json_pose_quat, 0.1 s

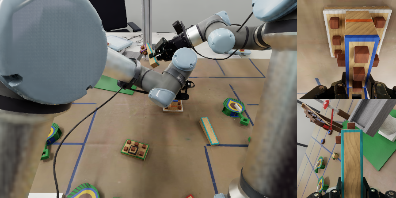R 619 -41 224, 5 85 -53, 39 -50 -77, 32. L 571 -139 76, 54 -1 -84, 3 100 0, 32. Camera -67 -31 587, 74 2 -67, 2 -100 -1
{"right": {"position": [0.619, -0.041, 0.224], "rotation": [0.472, -0.858, -0.161, -0.120], "gripper": 0.032}, "left": {"position": [0.571, -0.139, 0.076], "rotation": [0.283, 0.012, 0.959, -0.004], "gripper": 0.032}}

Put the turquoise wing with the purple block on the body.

{"right": {"gripper": 0.000}, "left": {"position": [0.571, -0.139, 0.094], "gripper": 0.000}}
